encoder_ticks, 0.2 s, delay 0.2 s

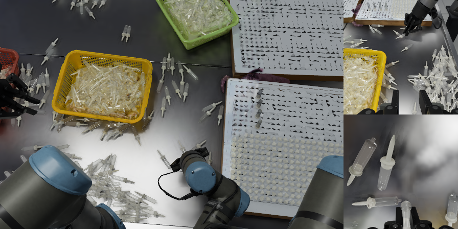R joints -27 -100 -144 -6 67 207, 402 -23 46, 47 12 -87, -50 86 -15, 12. L joints -38 -95 -90 -123 63 150, 420 422 319, 0 -72 -69, -100 0 1, 29. Camera -24 -5 1273, 43 3 -90, 8 -100 0
1742,913,413,1985,2813,4400,12,1610,973,1029,645,2769,3756,29

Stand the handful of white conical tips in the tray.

1641,990,650,1489,2877,4189,0,1610,973,1029,645,2769,3756,30
